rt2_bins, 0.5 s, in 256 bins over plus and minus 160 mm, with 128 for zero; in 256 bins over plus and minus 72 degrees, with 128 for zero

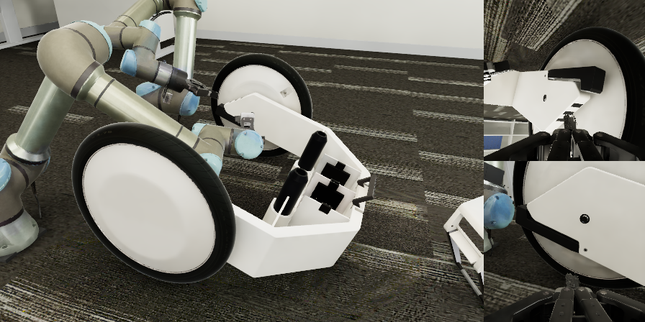R 503 182 152, -33 86 -38, 94 35 -2, 0. L 358 248 273, 73 52 -44, -59 81 -1, 0. Camera 888 -900 707, -30 82 -49, 94 35 0

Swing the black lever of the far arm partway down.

0 128 128 128 128 128 128 255 125 154 101 128 128 128 255
